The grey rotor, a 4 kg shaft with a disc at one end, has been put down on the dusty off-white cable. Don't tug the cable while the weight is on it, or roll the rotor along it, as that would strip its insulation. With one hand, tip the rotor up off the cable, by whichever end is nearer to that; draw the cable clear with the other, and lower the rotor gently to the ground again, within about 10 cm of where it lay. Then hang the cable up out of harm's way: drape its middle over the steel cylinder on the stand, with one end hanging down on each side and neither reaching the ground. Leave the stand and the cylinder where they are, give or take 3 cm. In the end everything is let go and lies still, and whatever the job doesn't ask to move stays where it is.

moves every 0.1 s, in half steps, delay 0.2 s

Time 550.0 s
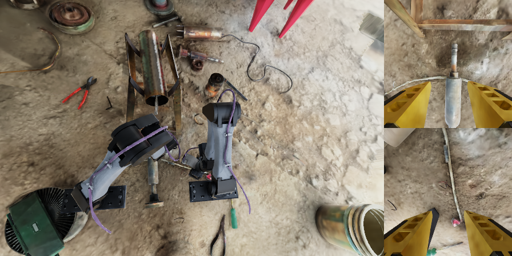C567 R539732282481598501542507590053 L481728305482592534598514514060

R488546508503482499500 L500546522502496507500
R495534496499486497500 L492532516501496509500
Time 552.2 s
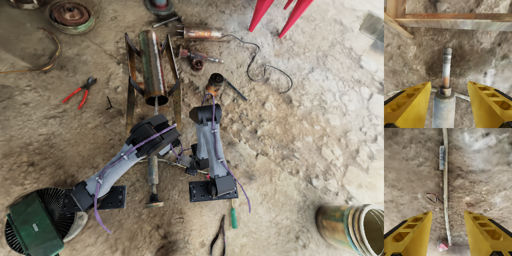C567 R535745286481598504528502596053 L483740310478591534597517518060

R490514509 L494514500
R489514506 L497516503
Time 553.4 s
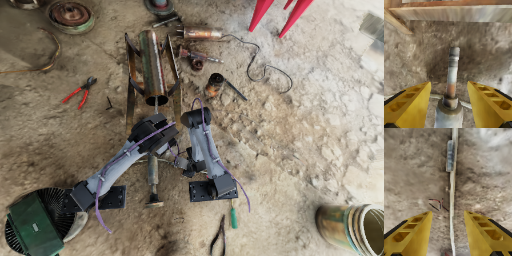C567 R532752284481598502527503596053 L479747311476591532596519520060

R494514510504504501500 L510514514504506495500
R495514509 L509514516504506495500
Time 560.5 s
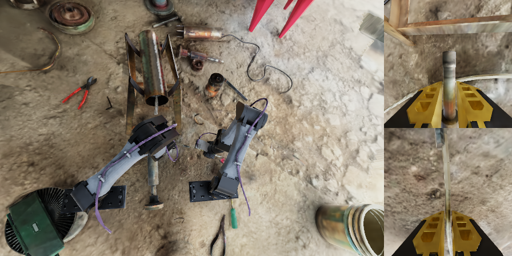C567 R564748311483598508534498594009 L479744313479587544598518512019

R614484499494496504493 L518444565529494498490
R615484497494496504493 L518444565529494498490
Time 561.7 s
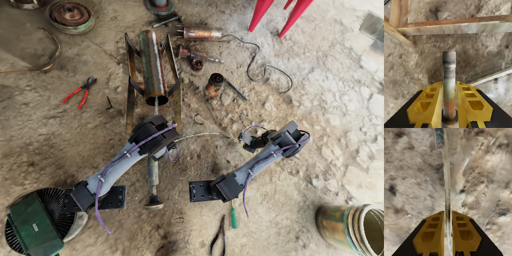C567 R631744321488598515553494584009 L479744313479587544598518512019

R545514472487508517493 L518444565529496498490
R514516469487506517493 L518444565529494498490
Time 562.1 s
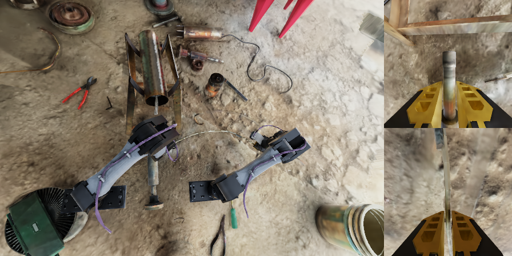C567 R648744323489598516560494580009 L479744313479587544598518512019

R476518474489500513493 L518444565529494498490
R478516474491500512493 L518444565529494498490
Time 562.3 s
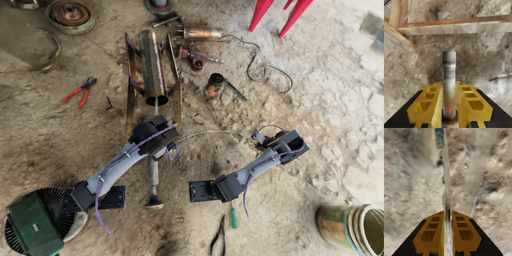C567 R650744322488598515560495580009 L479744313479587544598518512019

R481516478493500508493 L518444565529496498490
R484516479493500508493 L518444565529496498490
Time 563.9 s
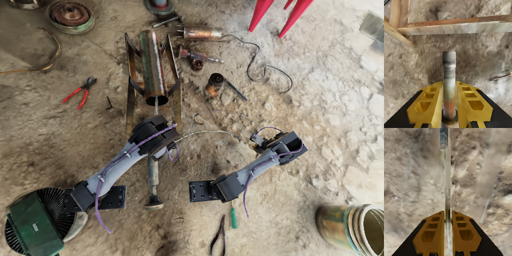C567 R647746318482598510560503580009 L479744313478587544598518512019

L513514561503498497490
L506524556501496496490
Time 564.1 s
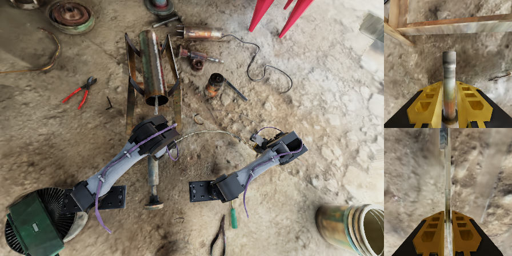C567 R647746318482598510560503580009 L480744313478588543598519511019

L503526548501496498490
L503524544501496498490
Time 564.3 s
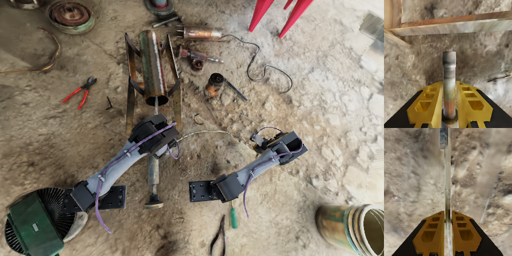C567 R647746318482598510560503580009 L481746314479589540598519510019

L502520539501496496490
L502520535501496496490
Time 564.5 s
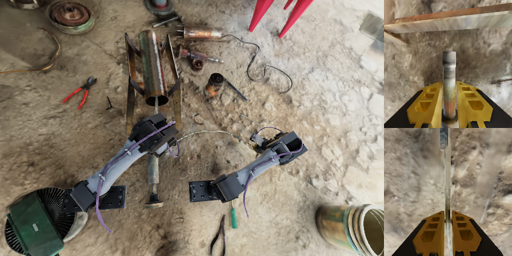C567 R647746318482598510560503580009 L480748314479590537598519509019

L499520530503496499490
L497522525501496498490
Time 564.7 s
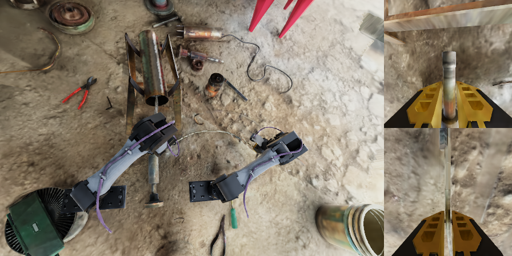C567 R647746318482598510560503580009 L480750315479591535598519509019

L495522518501496498490
L491522512500496500490
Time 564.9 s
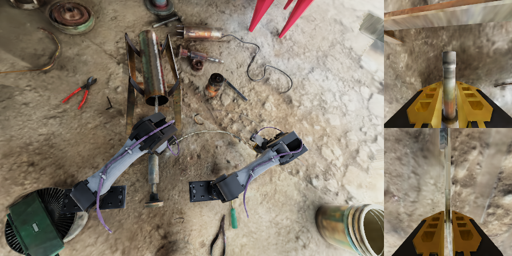C567 R647746318482598510560503580009 L480751315479592534598519509019

L491524507
L489526502497496501490
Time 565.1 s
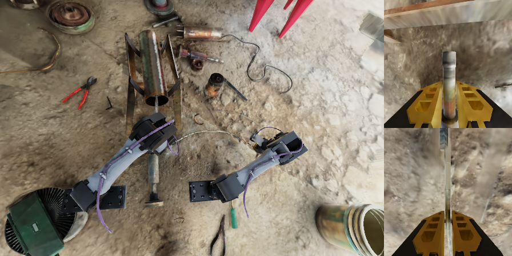C567 R647746318482598510560503580009 L480751315479592533598519508019

L485528499
L483528494497496503490
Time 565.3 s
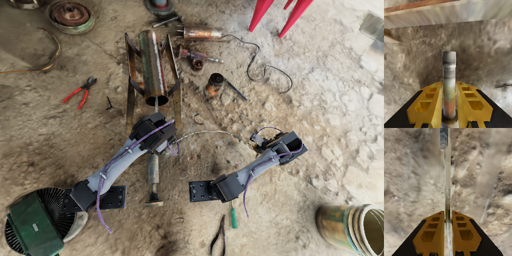C567 R647746318482598510560503580009 L480752315479592533598519508019

L481530488497496503490
L482530487497496503490
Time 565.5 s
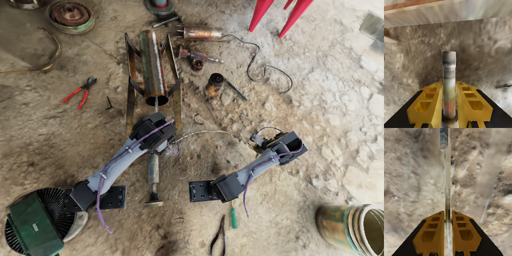C567 R647746318482598510560503580009 L480752315480592532598519508019

L482528487497496503526
L480528486497496503526
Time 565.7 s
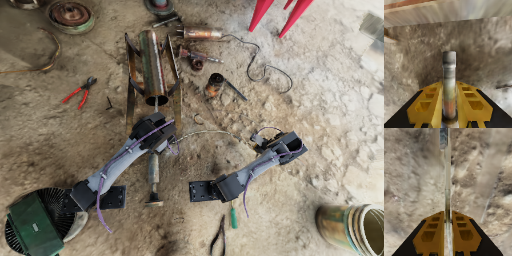C567 R647746318482598510560503580009 L480753315480593532598519508019

L480528484495496502522
L484534470487494499500
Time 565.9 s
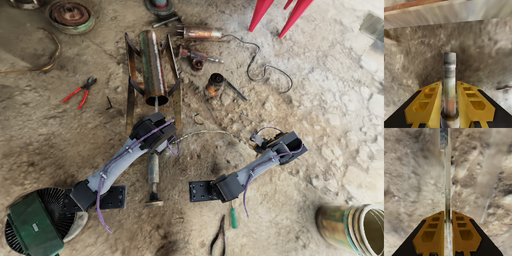C567 R647746318482598510560503580009 L480752316479591535598520508032

L486538463482494495500
L485538460482494495500
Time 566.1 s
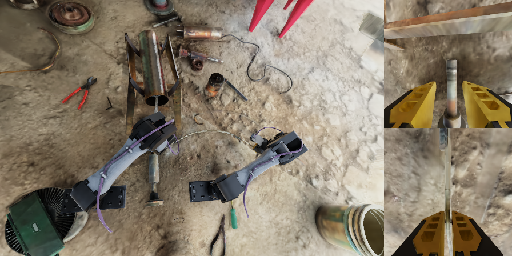C567 R647746318482598510560503580009 L480751318477590538597521508042

L482538457482494497500
L485532460484494498500
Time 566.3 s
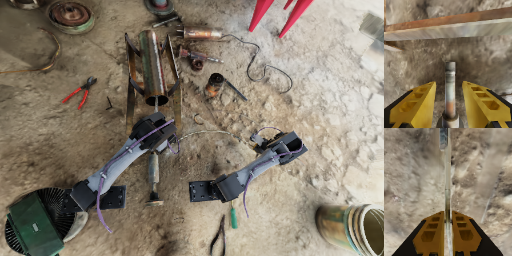C567 R647746318482598510560503580009 L480752319478590539597521508042

L494520472487496495500
L501508485493498497500
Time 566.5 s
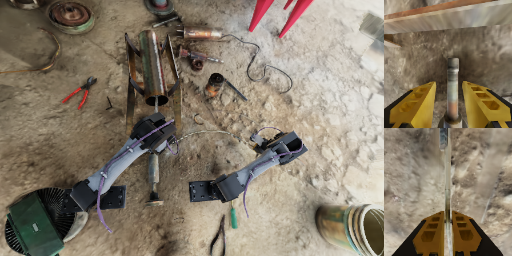C567 R647746318482598510560503580009 L479754317477591536597521509042

L501502492
L498500495
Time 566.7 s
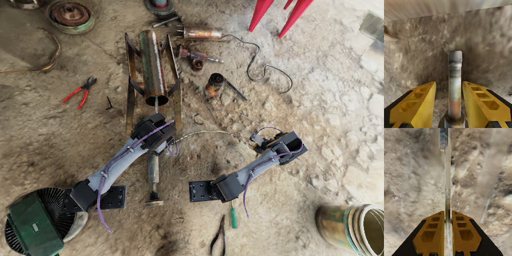C567 R647746318482598510560503580009 L478756315478592533598520509042

L497500497
hold
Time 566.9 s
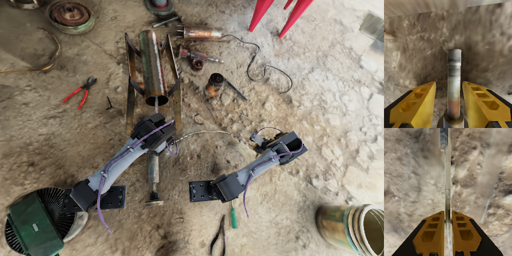C567 R647746318482598510560503580009 L479756314479592532598519510042

hold
hold
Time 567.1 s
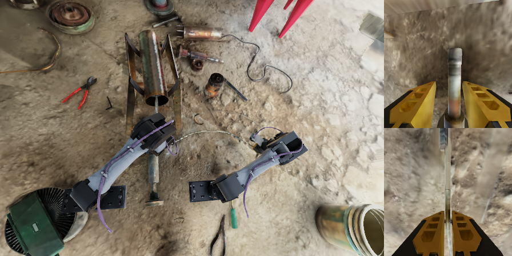C567 R647746318482598510560503580009 L478756314478593531598520509042

hold
hold
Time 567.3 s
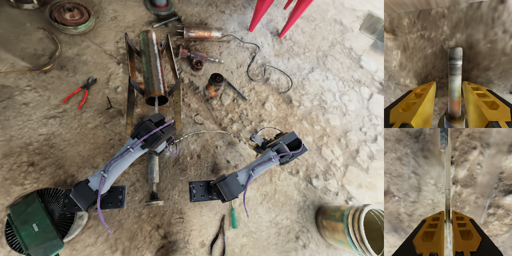C567 R647746318482598510560503580009 L478756314478593531598520509042

R500488500 L509490499500500500523
R496478499 L517482496500500500523
R490446498503502499493 L523456490500500500513
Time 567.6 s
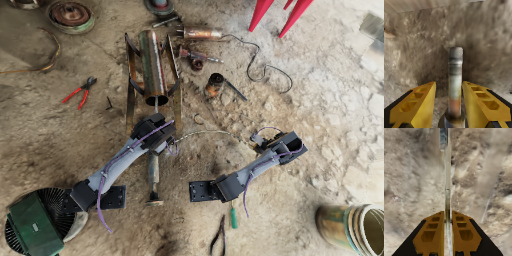C567 R646746318482598510560503580009 L478756314478593531598520509048

R495410502505502493493 L531432486
R500372506508500490493 L537400482
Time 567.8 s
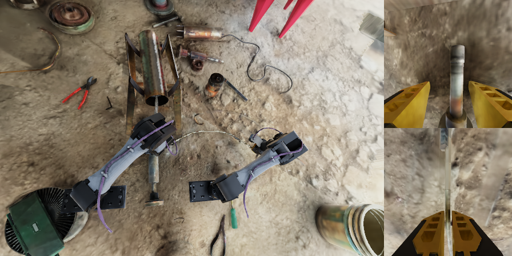C567 R643747317480598508560506580009 L478756313477593529597521510064

R506354511511502487493 L541378483507500494500
R501352509511502487493 L517368477507498494500
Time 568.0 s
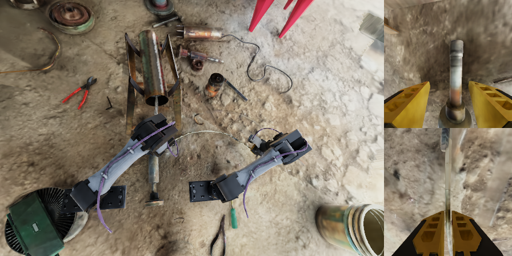C567 R640741315478597507560508580009 L479753310476593529597522509064

R490360505510502491493 L494364470505498491500
R480366501509502493493 L455360468507496488508
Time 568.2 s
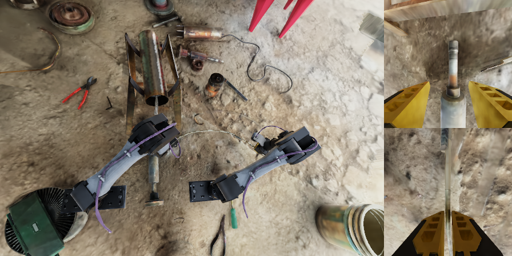C567 R640729314481598509560505580009 L481744309477593530597521509064

R473370498508502497493 L431360467506496483508
R460368498507502498493 L421362472509496478510
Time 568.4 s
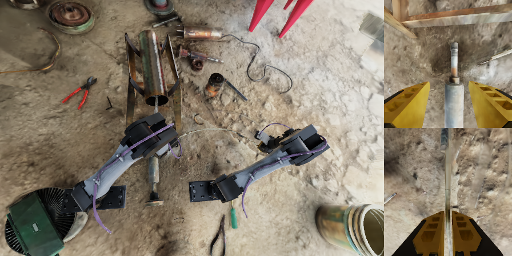C567 R639721314483598510560502580009 L481736307479593531598519509064

R452368497 L420364485512496475507
R439366496506500502493 L432362498516500470509
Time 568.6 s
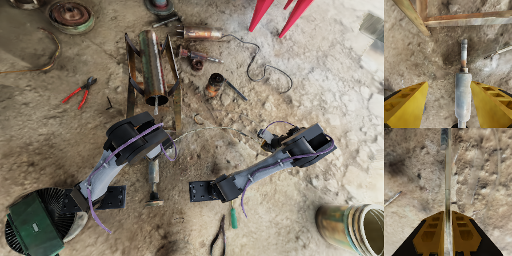C567 R638708313487598512560498580009 L471722301479593530598518512072

R430364497507498505493 L433362502515504472507
R417360494510496506493 L427364500517516477507
